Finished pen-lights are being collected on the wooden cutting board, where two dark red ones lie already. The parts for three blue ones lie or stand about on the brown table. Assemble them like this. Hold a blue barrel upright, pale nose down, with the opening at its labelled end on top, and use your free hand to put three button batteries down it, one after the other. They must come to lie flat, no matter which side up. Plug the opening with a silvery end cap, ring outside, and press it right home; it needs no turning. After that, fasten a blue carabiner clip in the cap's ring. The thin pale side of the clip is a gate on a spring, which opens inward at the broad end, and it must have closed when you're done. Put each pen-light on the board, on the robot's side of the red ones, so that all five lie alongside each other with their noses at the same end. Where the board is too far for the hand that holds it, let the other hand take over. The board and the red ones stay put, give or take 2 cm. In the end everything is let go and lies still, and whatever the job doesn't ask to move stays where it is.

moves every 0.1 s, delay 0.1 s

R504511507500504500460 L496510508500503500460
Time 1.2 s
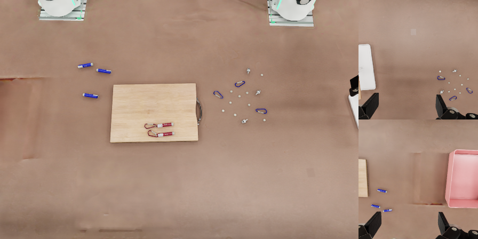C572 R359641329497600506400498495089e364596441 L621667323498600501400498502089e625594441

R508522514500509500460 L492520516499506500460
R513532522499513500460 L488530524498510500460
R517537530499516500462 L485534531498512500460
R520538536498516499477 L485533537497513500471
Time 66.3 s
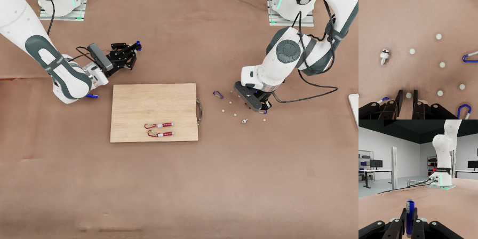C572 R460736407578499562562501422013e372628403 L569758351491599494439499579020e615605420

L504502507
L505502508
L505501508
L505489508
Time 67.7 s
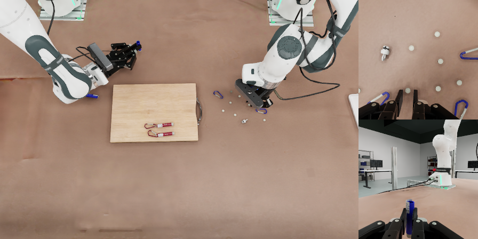C572 R460736407578499562562501422013e372628403 L570756353492599494438500579020e615604422

L503502505
L503503504
L503504504
L502504504
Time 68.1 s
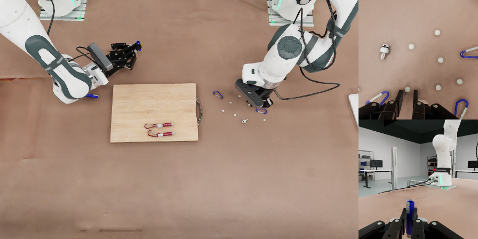C572 R460736407578499562562501422013e372628403 L570757353492599494438500579020e615604422

L502504504
L501504504
L501503503
L501502503
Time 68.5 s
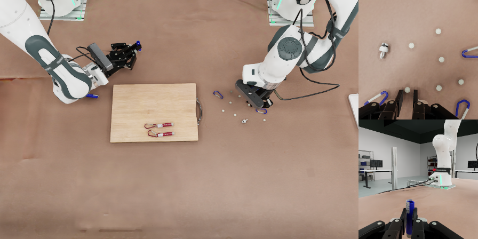C572 R460736407578499562562501422013e372628403 L571758353491599494438499578020e615604421

L501502503
L501502504
L501502504
L501502504
L502502504
L502502504
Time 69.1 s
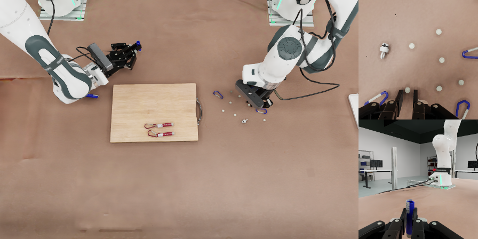C572 R460736407578499562562501422013e372628403 L571758353491599494438500578020e615604421

L502489504
L502477504
L500477501
L499477498
L500485499
L500493500
L501496502
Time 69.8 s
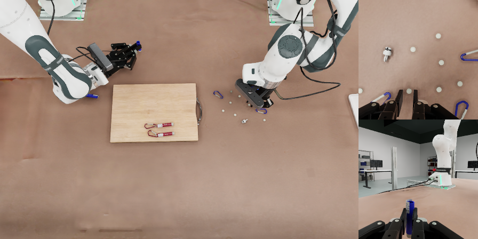C572 R460736407579499562562501421013e372628403 L570755352491599492438501578020e615604422

L501499502
L501502502
L501503502
L501503502
L501503501
L500503499
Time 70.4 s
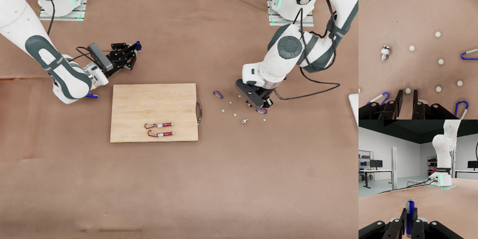C572 R460736407579499562562501421013e372628403 L570757353491599493438500578020e615604422

L500502499
L499502498
L499502497
L498503497
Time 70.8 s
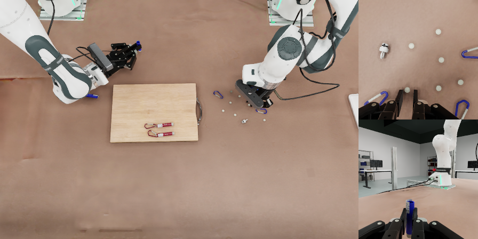C572 R460736407579499562562501421013e372628403 L570758354491599494438499578020e615604421

L498502497
L498502497
L499502497
L499502497
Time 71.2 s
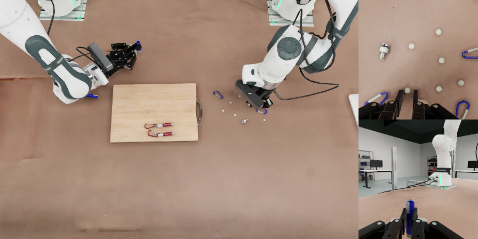C572 R460736407579499562562501421013e372628403 L570758353491599494438500578020e615605421

L499502497
L499502497
L499502498
L499502498
L499502498
L499502499
hold
L500502501
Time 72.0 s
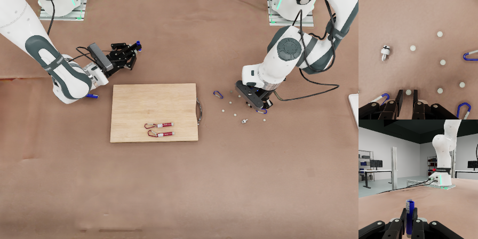C572 R460736407579499562562501421013e372628403 L570758352491599493437500578020e615605421

L500502501500501500480
L500502501500501500480
L500502501500500500482
L501499502500500499493
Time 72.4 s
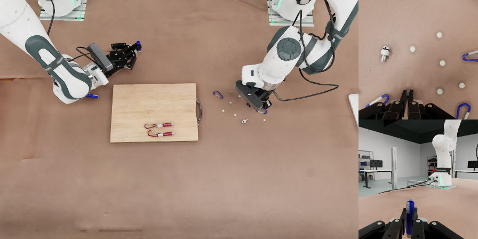C572 R460736407579499562562501421013e372628403 L570758352491599493438500578007e615605421

L501499502500500499493
L501499502501500500493
L501499503
L501499503
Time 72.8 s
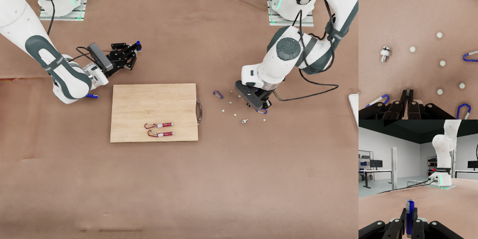C572 R460736407579499562562501421013e372628403 L570758352492599493438500578007e615605421

L501499503
L501499503
L501486503
L501473503
L495457506
L489442508501501499493
L479443515
L471450521499502497493
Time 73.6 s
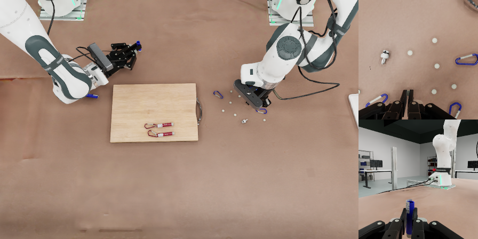C572 R460736407579499562562501421013e372628403 L567752353491599495436498577007e615603424

L466461526499502497493
L462471528
L461475528501499498493
L462476526
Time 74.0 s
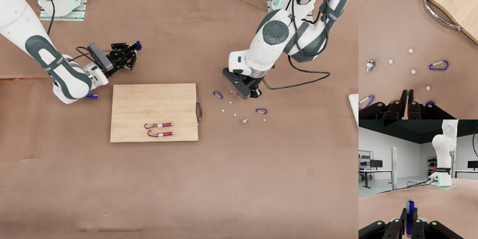C572 R460736407579499562562501421013e372628403 L557744358493600495438499579007e613599431

L462475524
L462474523500499498493
L462474523
L461474524500499497493
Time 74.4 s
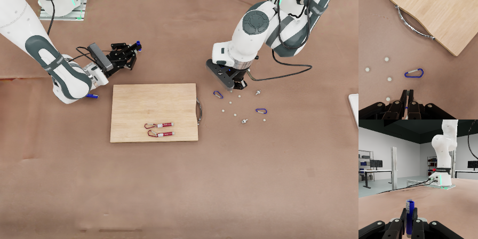C572 R460736407579499562562501421013e372628403 L543740366493600497438498579007e609599433

L461475523500500497493
L462475523500500497493
L461477521
L461478521
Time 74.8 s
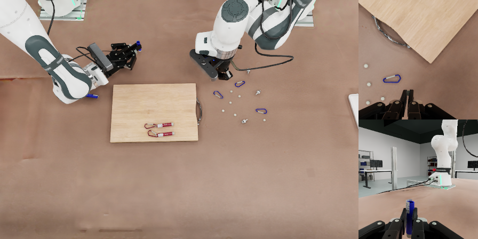C572 R460736407579499562562501421013e372628403 L531736373495600499438498578007e606599435

L460480520499500497493
L459482520500500497493
L457484520
L456485519
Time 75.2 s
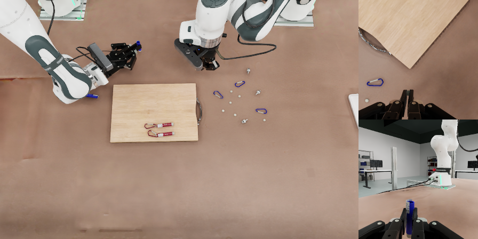C572 R460736407579499562562501421013e372628403 L519731380497600499438499578007e603599436

L456486519500500498493
L456485519500500497493
L456485519
L455484519501500498493
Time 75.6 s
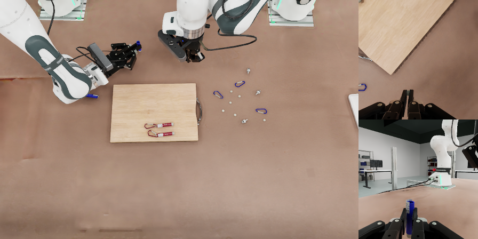C572 R460736407579499562562501421013e372628403 L507728386498600499438499578007e598601435

L454483519
L455483518501500498493
L454484519
L453484520
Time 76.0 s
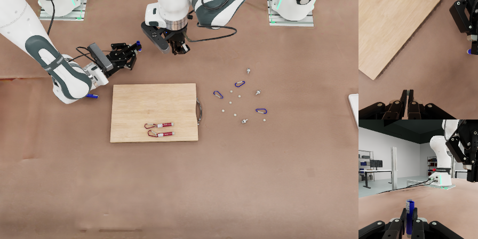C572 R460736407579499562562501421013e372628403 L494725393499600501437499578007e593605433

L453484520500500498493
L452487521
L451489520500500498493
L451491520500500498493
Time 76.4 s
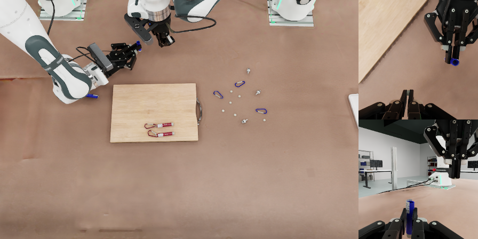C572 R460736407579499562562501421013e372628403 L482723399501600502437499578007e586610432

L454496518
L458498515500500498493
L464499512
L470498508
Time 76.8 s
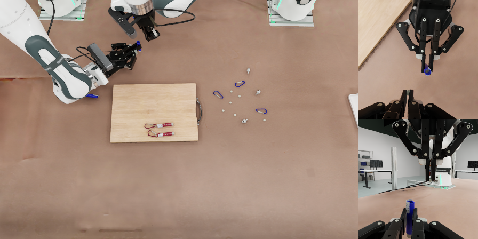C572 R460736407579499562562501421013e372628403 L471723405502600503438499578007e578616431

L475496505
L481493503499500499493
L487494501
L491495500
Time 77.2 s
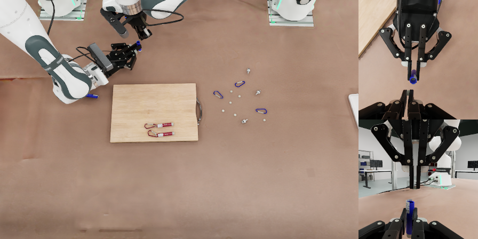C572 R460736407579499562562501421013e372628403 L463726408503600504437499578007e572622430

L493497499
L494498499
L494496499
L494495500
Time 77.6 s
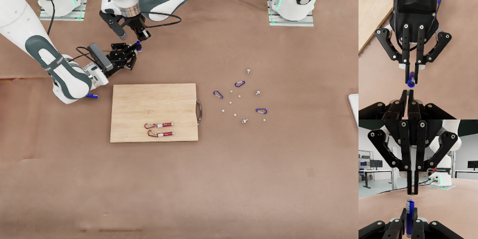C572 R460736407579499562562501421013e372628403 L463728409504600505437499578007e571624430

L494494500
L494492499
L494491499
L493490498
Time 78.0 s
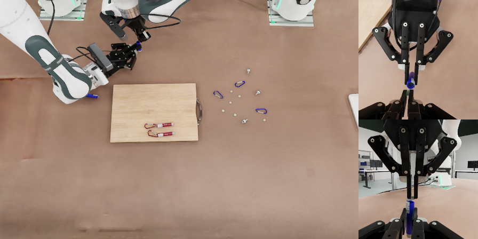C572 R460736407579499562562501421013e372628403 L463730409505600505437499578007e570625429

L493489499
L493489499
L493489499
L494490499
L497493499
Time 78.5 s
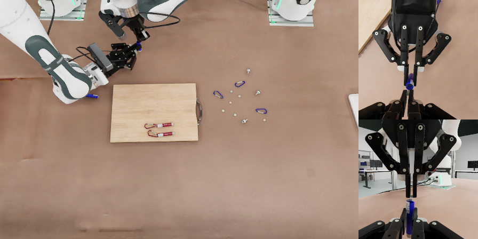C572 R460736407579499562562501421013e372628403 L461729409504600504437499578007e570625430

L501496499
L503498499
L504499499
L504499500
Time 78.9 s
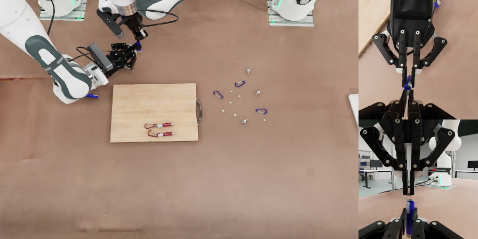C572 R460736407579499562562501421013e372628403 L460728408503600503437500578007e570625430

L503498501
L503498501
L502498501
L502498501
L502498501
L502498501
L502498501
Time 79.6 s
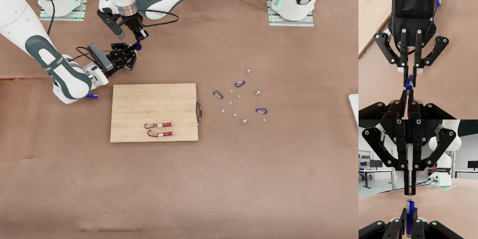C572 R460736407579499562562501421013e372628403 L461728408503600503437500578007e570625430

L502499501
L502500501
L501501501
L501501502
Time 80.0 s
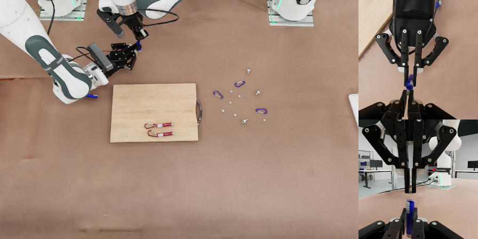C572 R460736407579499562562501421013e372628403 L461727408504600502437500578007e570625430

L501501501
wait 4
L500501500
L500503499
L499505499
L499506499
L498507498
L498508498
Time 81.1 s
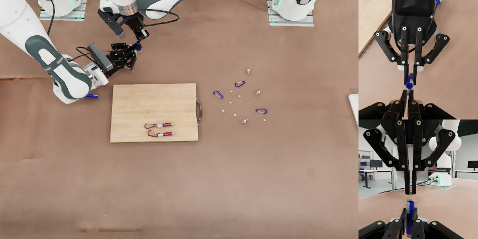C572 R460736407579499562562501421013e372628403 L462728409504600503438501578007e570625430

L497508497
L497509497
L496508497
L495508497
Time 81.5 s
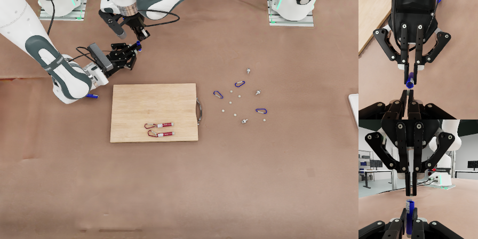C572 R460736407579499562562501421013e372628403 L462729409505600503438501578007e570625430

L493507496
L492507495
L490506495
L489506494
L488506495
L488506495
L488506495
L488506495
L488506495
L489506496
L490507497
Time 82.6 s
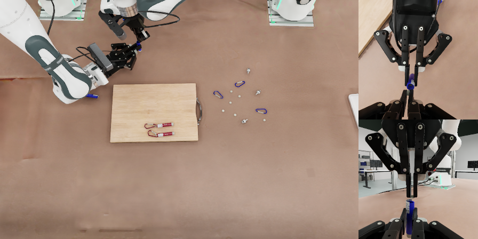C572 R460736407579499562562501421013e372628403 L462729408504600503438501578007e570625430

L493506498
L496503499
hold
R501498501
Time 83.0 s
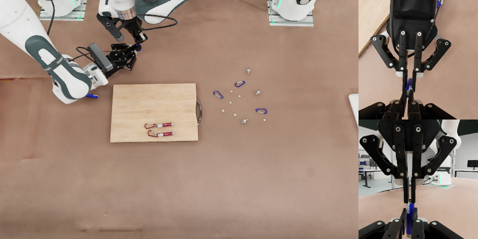C572 R460737407579500562562501421013e372628403 L460731407504600503437500578007e568628430

R501497502 L500498501
R501497502 L500498501
R501497502 L500498501
R501497501 L500498501
R501497501 L500498501
R501497501
R501498501
R501498501
R501498501
hold
L501499501
L502499502
L502498502500500500514
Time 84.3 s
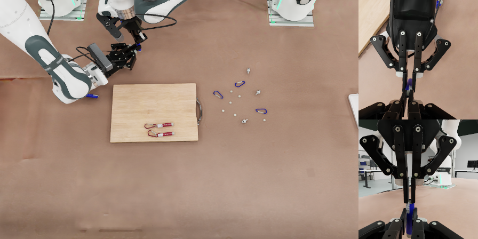C572 R460737407579499562562501421013e372628403 L460731407504600503437500578007e568628430

L502498502500500500513
L502498502500500500513
L503499502
R496504496 L504487501
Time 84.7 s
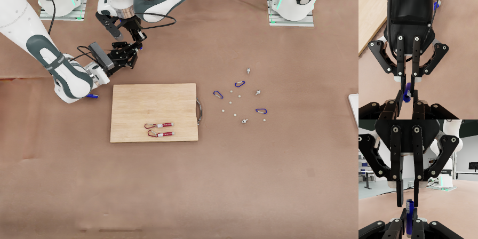C572 R461735409578498563563500422013e373628403 L459730408503600503438500578020e568628430

R495505495 L505474500
R495505495 L506467499
R496504496 L510464499
R497503497 L521473494
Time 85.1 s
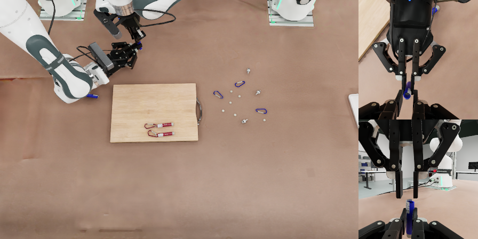C572 R461736408578498562562500422013e373628403 L458726407502600501437501578020e569626431

R499502498 L531484489
L542496483504500498508
L552504481505500497508
L556507481506499497508
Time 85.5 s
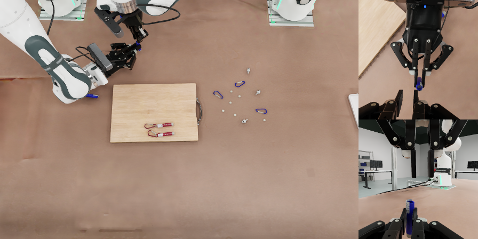C572 R460736407579499562562501421013e372628403 L463721402503600500437502578024e572623430

L545505489505500498500
L545504494505500498500
L546504497505500498500
L551505497505499498500
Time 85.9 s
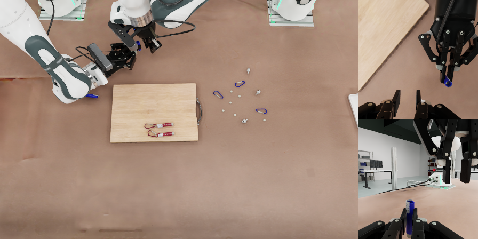C572 R460736407579499562562501421013e372628403 L474724394506600503436502577028e577619427

L544504499504499499500
L547504498504499499500
L550504498505499498500
L554505497505499498500
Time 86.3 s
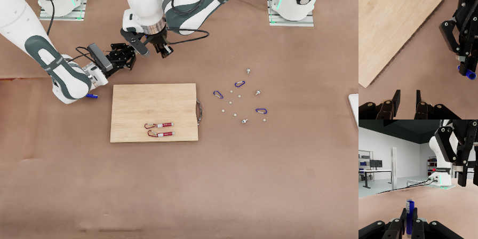C572 R460737407579499562562501421013e372628403 L484726390509600505435502576028e582615427

L545504499504499499500
L546504498504499499500
L549505498504499499500
L553506497505499499500
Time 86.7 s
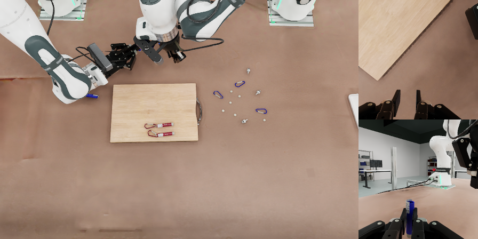C572 R460737407579499562562501421013e372628403 L495728387511599507434502576028e587612426

L545504499504499499500
L547504497504498499500
L548504497503498499500
L553505495504498499500
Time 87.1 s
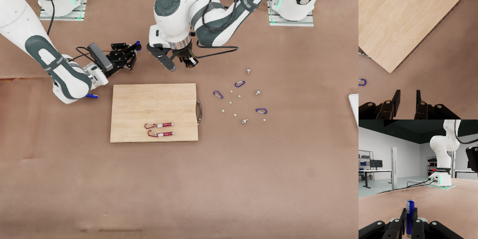C572 R460736407579499562562501421013e372628403 L506731383513599510434502575028e592610426

L545503498503499499500
L547504497503499499500
L548504497503498499500
L552505496504498499500
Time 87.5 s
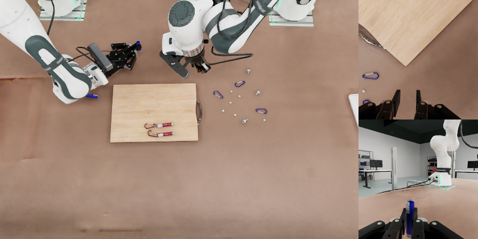C572 R460736407579499562562501421013e372628403 L517733379516598511433502574028e595608426

L544504498504498500500
L545504497504498500500
L547504497504498499500
L551505496504498499500
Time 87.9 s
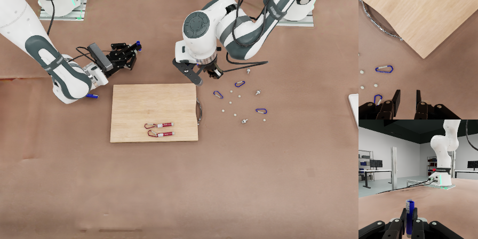C572 R460736407579499562562501421013e372628403 L528736375517597514432502573028e599607425

L543503499503498499500
L544503499503498500500
L546504499503498500500
L550505497504498499500
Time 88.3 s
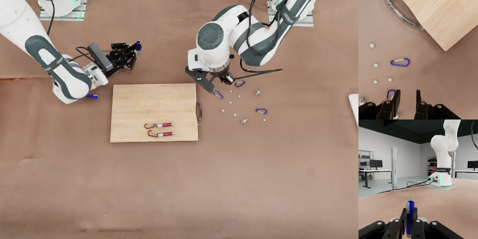C572 R460736407579499562562501421013e372628403 L539738371520597516431502572028e602606424

L543503500503498500500
L544504498503498500500
L545504498503498499500
L550505497503498499500
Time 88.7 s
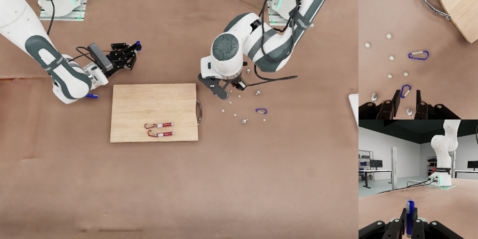C572 R460736407579499562562501421013e372628403 L550740368521596519430501571028e604605424

L542503499
L544504498503499499500
L546505497
L549507496503500498500
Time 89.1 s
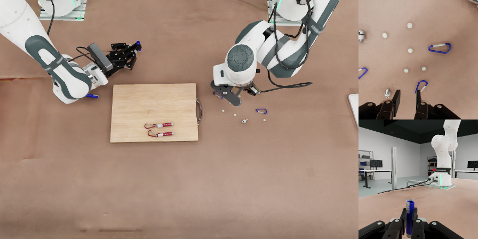C572 R460736407579499562562501421013e372628403 L561743364522595522428500570028e607606422

L542506498
L536511500
L528516502501500499500
L522518503
